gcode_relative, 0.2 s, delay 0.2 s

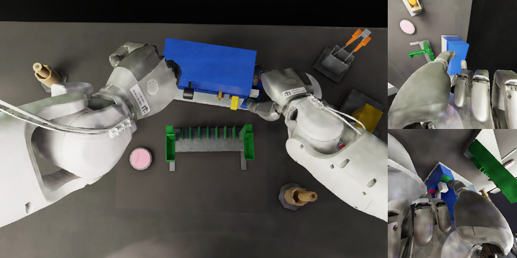R 527 -113 51, 13 31 -94, -97 23 -6, 30, tips -53 -67 200, -50 -106 199, -29 -70 100, -9 -76 95, 9 -85 85. L 492 96 265, 50 19 -84, 67 -70 24, 26, tips -46 79 194, -43 112 193, -23 78 97, -4 79 90, 17 85 83. Camera 302 11 866, 16 1 -99, 4 -100 -1

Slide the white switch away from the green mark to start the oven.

T1 G91 G1 X0.0 Y-0.1 Z0.0 A-0.1 B0.1 C0.0 S0.0
T1 M100 (thumb) 5.6 -10.3 -4.4
T1 M100 (index) 4.3 9.9 -4.2
T2 G91 G1 X0.0 Y0.0 Z0.0 A0.0 B0.0 C0.0 S27.8
